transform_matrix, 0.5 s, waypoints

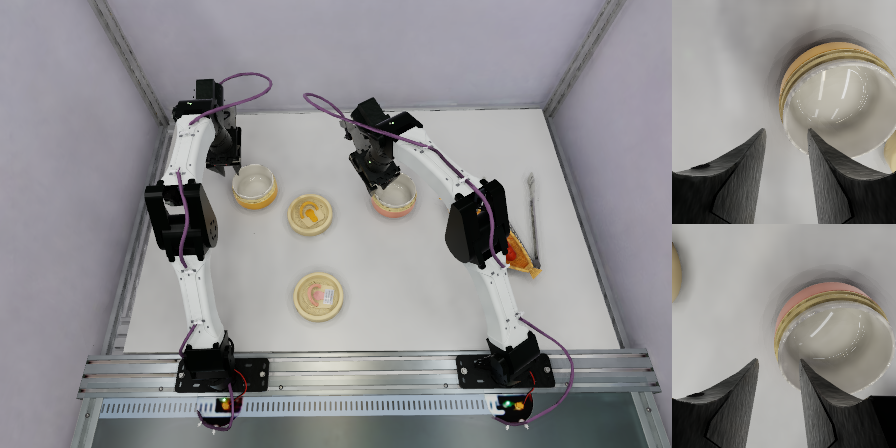R 427 -47 89, 27 16 -95, 52 -85 0, 33. L 486 321 97, 32 1 -95, 3 -100 0, 33. Camera -172 36 968, 49 2 -87, -1 -100 -2
right matrix: 0.810 0.523 0.266 0.427 0.496 -0.853 0.165 -0.047 0.313 -0.001 -0.950 0.089; gripper: 0.033
left matrix: 0.946 0.030 0.322 0.486 0.029 -1.000 0.007 0.321 0.322 0.003 -0.947 0.097; gripper: 0.033

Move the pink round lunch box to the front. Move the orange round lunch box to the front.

right matrix: 0.811 0.521 0.265 0.421 0.493 -0.853 0.169 -0.050 0.315 -0.007 -0.949 0.043; gripper: 0.028
left matrix: 0.946 0.037 0.321 0.483 0.034 -0.999 0.016 0.324 0.321 -0.004 -0.947 0.044; gripper: 0.028
